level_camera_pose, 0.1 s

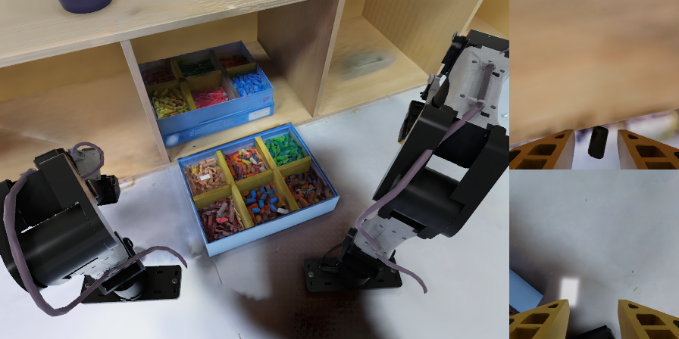R 348 524 437, 5 99 15, 93 0 -37, 34. L -366 688 428, -13 76 64, 98 0 20, 28. Camera 710, 1 82 58, 100 -1 0
R587631359505599515593500463034 L408672357487576564598500520028

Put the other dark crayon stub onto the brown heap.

R587631359505599514593500463034 L409673356487577563598500520029
